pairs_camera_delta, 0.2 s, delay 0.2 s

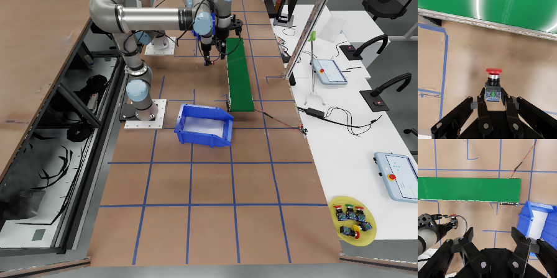R 74 -488 1046, 4 46 89, 6 89 -46, 89. L -19 -586 1395, -1 49 87, 19 86 -48, 39. Camera 1016, 0 -49 -87

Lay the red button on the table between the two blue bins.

L: position x=-1 y=+45 z=+36 rotation rx=+0.0 ry=+0.4 rz=+0.5 grip=+31
